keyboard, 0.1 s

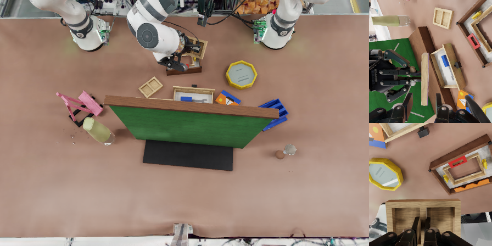R 23 784 629, 40 76 51, -88 16 45, 9. L 64 729 707, -25 63 -73, 40 76 52, 36. Camera 1042, -1 94 34, 100 2 0

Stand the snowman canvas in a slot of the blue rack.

R> x9 L> w1
